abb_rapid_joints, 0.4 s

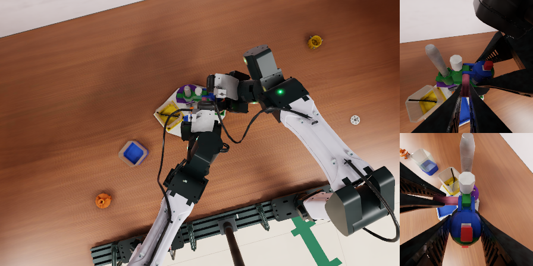R joints 12 104 74 -35 -37 -50, 384 -61 138, 23 65 -73, 95 -32 1, 48. L joints -44 91 50 6 -19 -16, 356 -15 153, 80 -30 -52, -33 -94 4, 12. Camera 263 22 888, 4 -1 -100, -26 -97 0
T_ROB_R: MoveAbsJ [12.4,103.5,74.0,-34.5,-36.6,-50.0], vmax, fine, tool0;
T_ROB_R: g_MoveTo 47.8;
T_ROB_L: MoveAbsJ [-43.8,91.4,50.3,6.0,-19.3,-15.7], vmax, fine, tool0;
T_ROB_L: g_MoveTo 12.2;

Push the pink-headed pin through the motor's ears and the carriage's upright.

T_ROB_R: MoveAbsJ [12.4,103.2,74.0,-35.0,-36.7,-50.2], vmax, fine, tool0;
T_ROB_R: g_MoveTo 47.6;
T_ROB_L: MoveAbsJ [-43.9,91.0,49.2,7.1,-20.0,-16.0], vmax, fine, tool0;
T_ROB_L: g_MoveTo 31.3;
